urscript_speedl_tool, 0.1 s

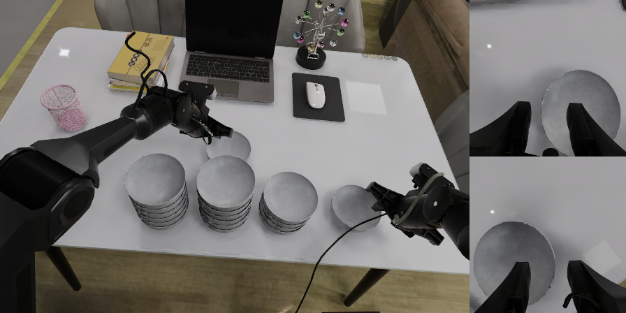R 373 599 268, 9 93 36, 76 17 -62, 34. L -24 601 474, 31 85 42, 92 -16 -35, 33. Camera 691, 6 83 56, 100 -7 0

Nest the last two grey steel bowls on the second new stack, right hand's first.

speedl(in_tool([0.000, 0.000, 0.000, 0.00, 0.00, 0.00]), a=5) # right
rq_move(160) # right
speedl(in_tool([-0.006, -0.001, 0.007, 0.00, 0.00, 0.00]), a=5) # left
rq_move(158) # left
